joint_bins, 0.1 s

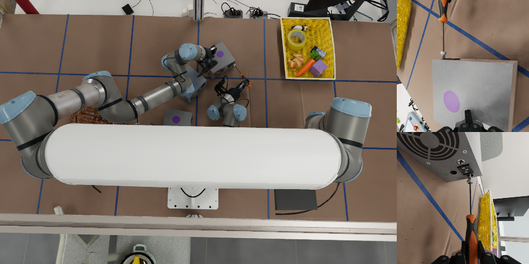R joints 20 -54 84 -115 43 46, 545 -281 64, 70 -61 -36, 20 -32 93, 24. L joints -38 -159 -36 -150 -103 72, 689 -92 100, 39 -43 -82, -43 70 -57, 0. Camera -147 -9 1627, 25 -1 -97, 1 -100 1

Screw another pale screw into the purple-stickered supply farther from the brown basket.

128 129 127 129 129 127 0 128 128 128 128 128 128 0
